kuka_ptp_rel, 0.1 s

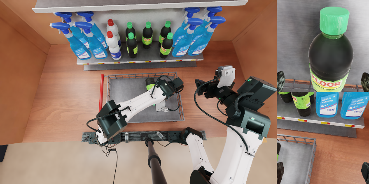R joints -25 52 63 -51 -27 -21, 269 -291 313, 81 12 -58, 15 -99 0, 93. L joints -59 116 97 -64 -15 114, 256 -82 121, 26 3 -96, -15 99 -1, 87. Camera 64 27 792, 30 1 -95, -2 -100 -1

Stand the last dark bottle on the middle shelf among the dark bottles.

R: GRIP(93.2)
L: PTP_REL {A1 -0.02, A2 -0.11, A3 0.01, A4 0.06, A5 0.27, A6 0.21}
L: GRIP(87.0)
